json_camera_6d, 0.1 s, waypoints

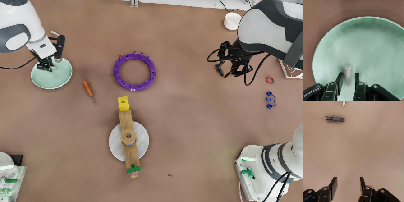R 287 -122 626, -10 38 92, 51 81 -28, 47. L -497 -166 764, -27 38 88, 5 92 -39, 27. Camera 706, 10 -39 -92
{"right": {"position": [0.287, -0.122, 0.626], "rotation": [0.856, -0.434, 0.279, 0.506, 0.815, -0.284], "gripper": 0.047}, "left": {"position": [-0.497, -0.166, 0.764], "rotation": [0.963, 0.061, 0.263, 0.048, 0.921, -0.386], "gripper": 0.027}}

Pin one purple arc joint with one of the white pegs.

{"right": {"position": [0.287, -0.122, 0.626], "rotation": [0.858, -0.428, 0.283, 0.502, 0.815, -0.290], "gripper": 0.046}, "left": {"position": [-0.497, -0.169, 0.763], "rotation": [0.964, 0.052, 0.259, 0.053, 0.922, -0.384], "gripper": 0.027}}
